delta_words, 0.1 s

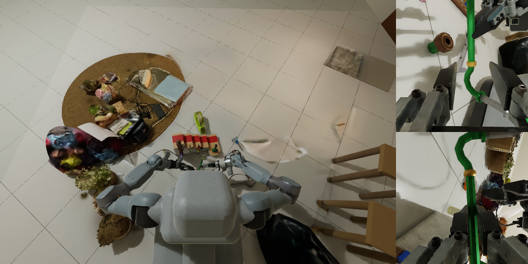R 45 1249 259, -90 44 -5, -42 -88 -23, 10. L -17 1239 243, 90 43 -8, 33 -80 -50, 37. Camera 1453, 2 91 41, 100 -2 0

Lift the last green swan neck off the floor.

R left 12 up 5 away 3 tipaway 3 ccw 3 tipleft 1 close 10 L left 1 up 1 away 1 tipaway 0 open 1
